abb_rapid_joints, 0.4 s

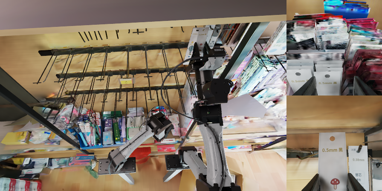R joints -1 51 69 10 -1 0, 280 -192 1070, 88 1 47, 1 -100 0, 33. L joints -54 173 78 49 -44 -37, 366 -109 259, 86 0 -52, 2 -100 3, 43. Camera -159 31 1420, 56 -1 -83, -6 -100 -2
T_ROB_R: MoveAbsJ [-0.9,50.8,69.4,9.6,-1.0,0.2], vmax, fine, tool0;
T_ROB_R: g_MoveTo 32.7;
T_ROB_L: MoveAbsJ [-53.6,172.9,78.3,49.3,-43.8,-37.0], vmax, fine, tool0;
T_ROB_L: g_MoveTo 43.3;

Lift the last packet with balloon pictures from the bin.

T_ROB_R: g_MoveTo 28.4;
T_ROB_L: MoveAbsJ [-53.6,174.1,78.5,48.9,-44.2,-37.1], vmax, fine, tool0;
T_ROB_L: g_MoveTo 42.3;
